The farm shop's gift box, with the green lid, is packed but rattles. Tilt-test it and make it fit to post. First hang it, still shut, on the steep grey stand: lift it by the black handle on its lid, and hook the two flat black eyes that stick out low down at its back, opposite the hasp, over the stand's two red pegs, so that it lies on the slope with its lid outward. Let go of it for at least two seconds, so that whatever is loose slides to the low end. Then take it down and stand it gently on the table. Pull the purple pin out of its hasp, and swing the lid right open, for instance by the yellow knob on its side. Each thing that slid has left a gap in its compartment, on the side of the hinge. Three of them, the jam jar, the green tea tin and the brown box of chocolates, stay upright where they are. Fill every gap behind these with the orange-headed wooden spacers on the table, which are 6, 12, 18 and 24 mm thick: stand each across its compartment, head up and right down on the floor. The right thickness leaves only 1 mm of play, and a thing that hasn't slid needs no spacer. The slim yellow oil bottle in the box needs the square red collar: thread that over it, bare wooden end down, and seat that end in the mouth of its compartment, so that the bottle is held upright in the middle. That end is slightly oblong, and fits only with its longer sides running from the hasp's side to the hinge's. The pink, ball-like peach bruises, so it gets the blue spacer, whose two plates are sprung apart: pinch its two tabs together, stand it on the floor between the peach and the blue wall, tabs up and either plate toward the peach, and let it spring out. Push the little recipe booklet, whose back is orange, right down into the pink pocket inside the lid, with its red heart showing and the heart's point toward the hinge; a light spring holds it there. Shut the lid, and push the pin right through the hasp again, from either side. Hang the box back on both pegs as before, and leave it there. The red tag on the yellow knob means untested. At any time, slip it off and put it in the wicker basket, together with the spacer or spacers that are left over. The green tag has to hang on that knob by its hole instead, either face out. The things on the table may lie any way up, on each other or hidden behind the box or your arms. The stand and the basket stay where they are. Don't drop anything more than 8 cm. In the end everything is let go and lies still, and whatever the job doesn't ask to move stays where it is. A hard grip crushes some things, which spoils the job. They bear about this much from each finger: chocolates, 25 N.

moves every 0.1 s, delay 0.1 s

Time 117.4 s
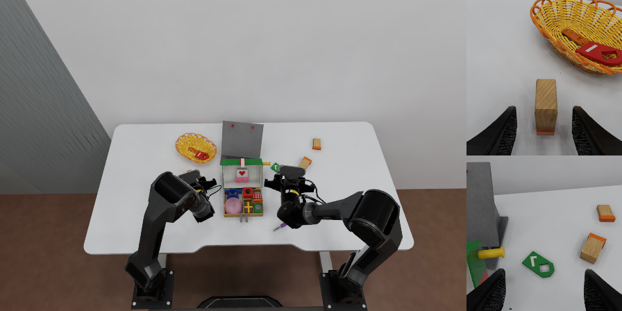C558 R549717369510547588599502488053 L460746379469549581594500535044

hold
hold
hold
hold
L499503507
L497506513501501500500
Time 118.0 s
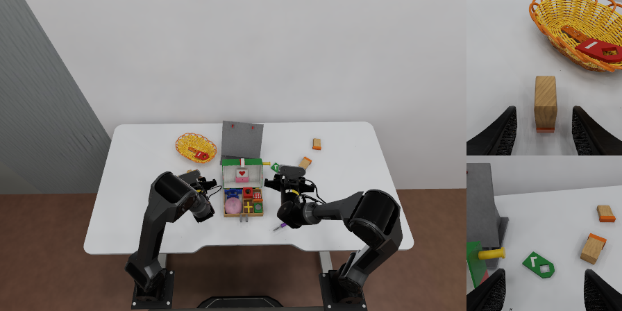C558 R549717369509547588599502488053 L460747379469550581594501535044

L496507515
L497507514
L499505512
L500504509
L501503505
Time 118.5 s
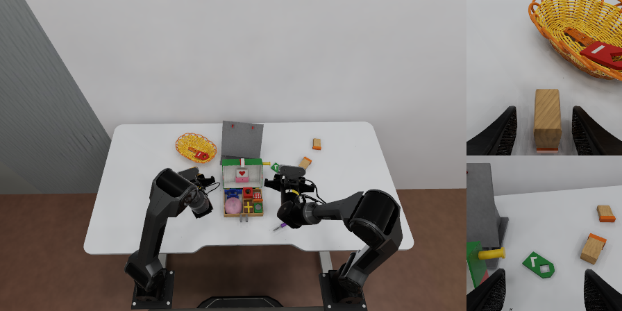C558 R549717369509547588599502488053 L458750384469550581594502535044

L502501503
L502500502
L502500502
L502500501
L502500501
L502500501
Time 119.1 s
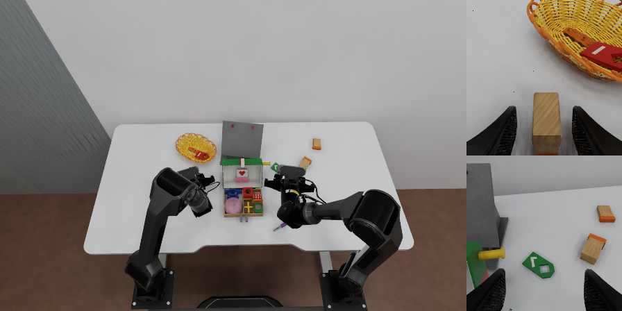C558 R549717369510547588599502488053 L458750385469550581594501535044

hold
hold
hold
L500500500500500500463
L500500500500500500463
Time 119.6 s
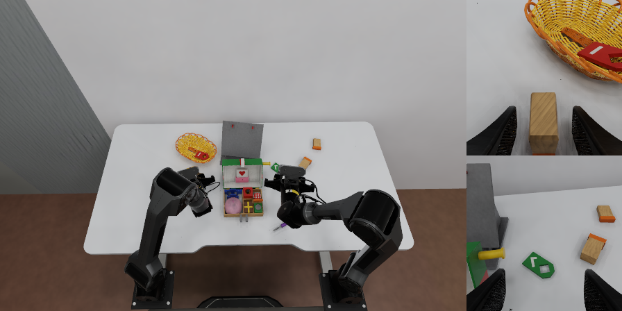C558 R549717369510547588599502488053 L458750385470550582594501534037

L500500500500500500478
L500500500500500500491
L500500500500500500491
L500500500500500500491
hold
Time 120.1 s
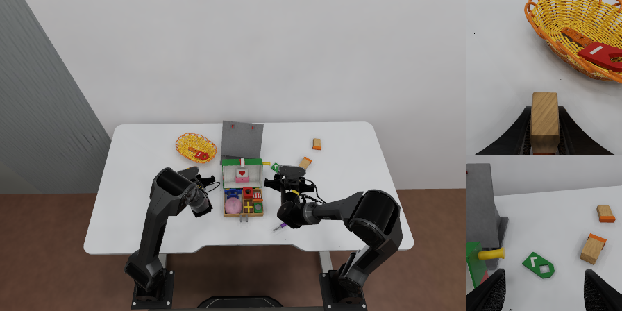C558 R549717369510547588599502488053 L458750385470550582594501534017

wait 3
R497497499498500508493 L502488498500500498490
R494495498496499516493 L504477496500500496490
R486490496491497530500 L514464488501497480490
R479487492487495539500 L521458479502494466490
R467482487485491543500 L531457471502492452490
R457477483484488544500 L537457468502491446490
